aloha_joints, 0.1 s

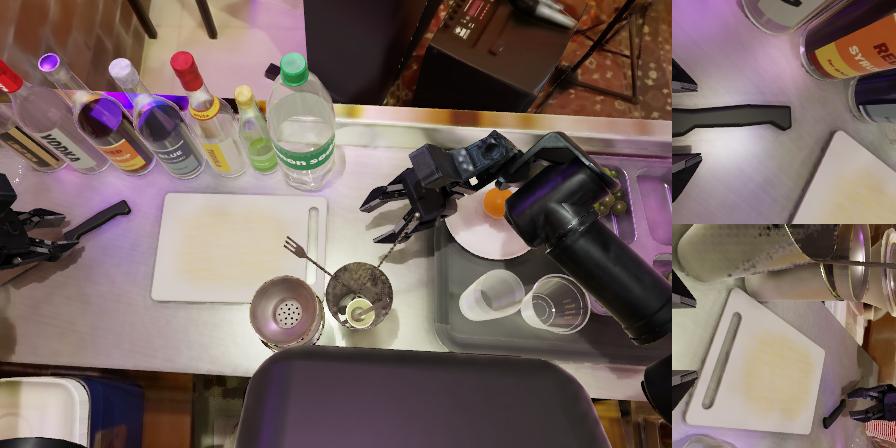R joints -32 -34 51 -92 -11 8 75, 365 -15 96, -34 74 -57, 91 42 0, 48. L joints 22 45 25 -89 -4 13 -74, 327 509 33, 35 -44 -83, -78 -62 0, 47. Camera 139 32 810, 29 2 -96, 7 -100 0
[0.383, 0.783, 0.432, -1.552, -0.077, 0.229, -1.293, 0.45, -0.555, -0.588, 0.890, -1.600, -0.189, 0.131, 1.304, 0.45]

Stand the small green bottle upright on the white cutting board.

[0.440, 0.820, 0.527, -1.705, -0.058, 0.348, -1.372, 0.45, -0.555, -0.588, 0.890, -1.600, -0.189, 0.131, 1.304, 0.45]
